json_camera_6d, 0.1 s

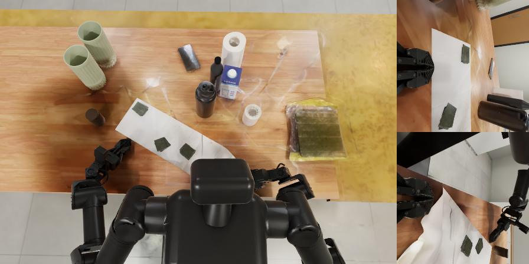R 137 242 1180, -86 27 43, -15 -94 31, 0. L -335 44 1247, 44 -59 68, 87 48 -15, 0. Camera 1210, -1 -30 -95
{"right": {"position": [0.137, 0.242, 1.180], "rotation": [-0.492, -0.200, -0.847, -0.145, -0.941, 0.306], "gripper": 0.000}, "left": {"position": [-0.335, 0.044, 1.247], "rotation": [0.239, -0.653, -0.719, 0.865, 0.479, -0.147], "gripper": 0.000}}

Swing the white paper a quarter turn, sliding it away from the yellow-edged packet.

{"right": {"position": [0.126, 0.244, 1.183], "rotation": [-0.495, -0.200, -0.846, -0.149, -0.939, 0.309], "gripper": 0.000}, "left": {"position": [-0.341, 0.038, 1.255], "rotation": [0.220, -0.666, -0.713, 0.878, 0.453, -0.152], "gripper": 0.000}}
